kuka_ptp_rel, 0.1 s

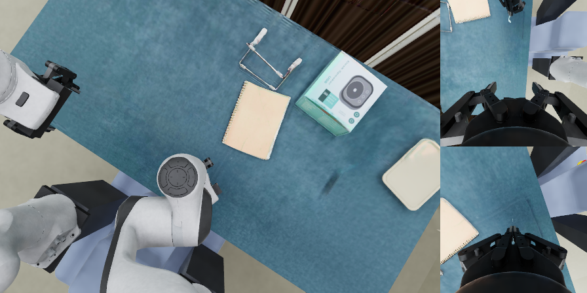R joints 2 4 28 -156 -3 159 104, 345 -40 73, 0 1 -100, -90 43 1, 2. L joints -1 -40 0 -153 -1 112 44, 328 245 312, -2 -1 -100, -100 -1 2, 85. Camera 399 -99 890, 6 4 -100, 53 -85 0

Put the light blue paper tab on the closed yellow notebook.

R: PTP_REL {A1 -0.35, A2 0.02, A3 0.32, A4 0.03, A5 -0.09, A6 -0.02, A7 0.06}
R: GRIP(0.4)
